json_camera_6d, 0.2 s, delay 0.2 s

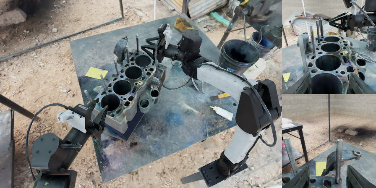R 23 -212 673, -91 -33 25, 42 -78 47, 45. L -135 41 509, 43 -75 51, 90 36 -23, 44. Camera 773, 0 -54 -84
{"right": {"position": [0.023, -0.212, 0.673], "rotation": [-0.034, -0.534, -0.845, 0.416, -0.776, 0.475], "gripper": 0.045}, "left": {"position": [-0.135, 0.041, 0.509], "rotation": [0.015, -0.557, -0.830, 0.905, 0.362, -0.226], "gripper": 0.044}}

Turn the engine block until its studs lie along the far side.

{"right": {"position": [0.024, -0.223, 0.698], "rotation": [-0.045, -0.554, -0.831, 0.399, -0.773, 0.494], "gripper": 0.045}, "left": {"position": [-0.116, 0.008, 0.537], "rotation": [0.000, -0.584, -0.811, 0.996, 0.070, -0.050], "gripper": 0.045}}
